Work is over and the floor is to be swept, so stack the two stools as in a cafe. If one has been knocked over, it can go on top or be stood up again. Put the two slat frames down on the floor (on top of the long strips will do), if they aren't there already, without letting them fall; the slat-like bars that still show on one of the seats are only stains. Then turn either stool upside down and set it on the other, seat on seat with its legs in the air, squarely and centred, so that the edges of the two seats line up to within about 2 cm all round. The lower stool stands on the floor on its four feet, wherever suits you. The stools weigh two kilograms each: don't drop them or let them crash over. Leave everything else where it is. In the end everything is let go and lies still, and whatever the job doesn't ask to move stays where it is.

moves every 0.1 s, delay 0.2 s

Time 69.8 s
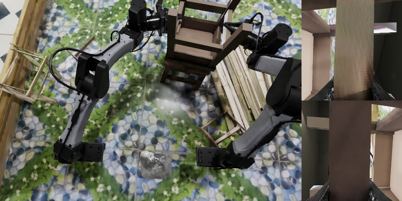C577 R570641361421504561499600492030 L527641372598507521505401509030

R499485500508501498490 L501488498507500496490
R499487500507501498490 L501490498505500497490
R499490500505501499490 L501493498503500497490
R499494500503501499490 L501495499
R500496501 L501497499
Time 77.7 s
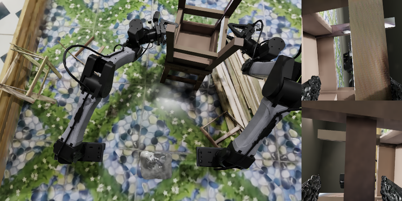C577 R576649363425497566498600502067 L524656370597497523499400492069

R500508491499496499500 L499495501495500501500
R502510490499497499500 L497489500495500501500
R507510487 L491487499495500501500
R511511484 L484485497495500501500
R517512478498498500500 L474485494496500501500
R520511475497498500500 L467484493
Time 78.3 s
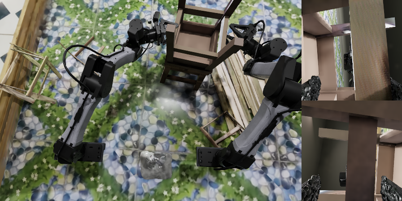C577 R579649361425496566499600504067 L524656369597498523499400494069

R514510478497497501500 L469483496
R511509480497497501500 L469483498
R507507481497496501500 L472482497
R506510481496496501500 L475477495
R507511483496497502500 L481463494506502497500
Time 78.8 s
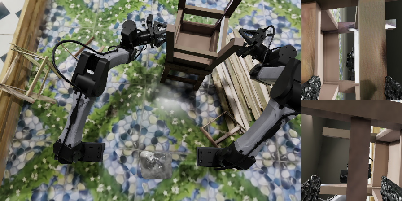C577 R587649355425496566500600506067 L514662368597503524502400502069

R505511486496498502500 L487452495509502496500
R502512487495498502500 L489448495511502495500
R502514488494498502500 L488450496510502495500
R503515488494498502500 L487456496509502496500
R505513489495498502500 L485459496508501496500
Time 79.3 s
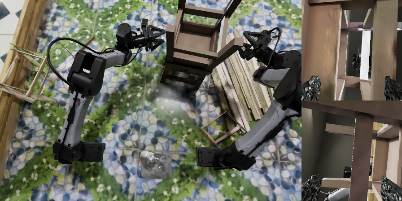C577 R590649352424497565501600506067 L510662366597504524503400504069

R504512489495498502500 L486460496508501497500
R501512491495498503500 L490458496508501496500
R498512493496498503500 L493456497508501496500
R497513494496499503500 L495457497509501496500
R497513495496499503500 L495458497508501497500
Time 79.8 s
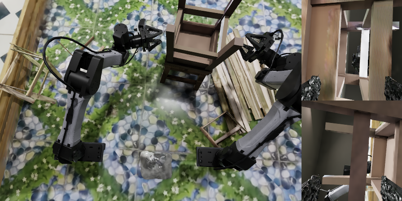C577 R593648350424497565501600505067 L507663366597504524503400504069

R497513495496499503500 L495459497508501497500
R497512495496499503500 L495459498508501497500
R498511496496499502500 L496461499508501497500
R498509497497499502500 L497469500506501497500
R499506499 L499482500504501498500
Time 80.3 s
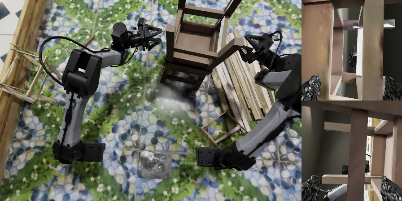C577 R592650349424498565500600503067 L506656365597501523501400500069

R500504499 L500497499
L501506499
L501507500
L501507500
L500507500
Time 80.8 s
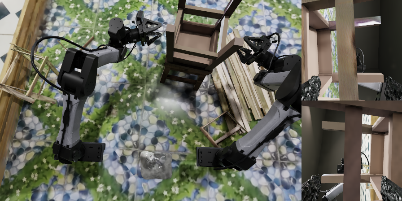C577 R592651348423498564499600501067 L506650365597498522499400495069

L500507500
L500506500
L500506500
L500506500
L500506500
L501506500
L500506500
L500506500
L500505500
L500505500
L500505500
L500505500
L500505500
L500505500
L500505500
L501505500
L500504500
L500504501
L501502500
L501500500
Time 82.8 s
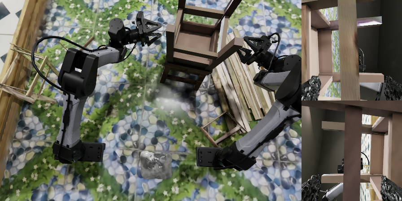C577 R592652348423498564499600501067 L506651365597498522499400496069

L500499501
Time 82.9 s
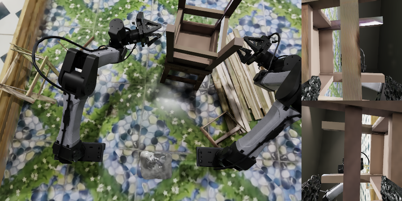C577 R592652348423498564499600501067 L506652365597498522499400496069

done
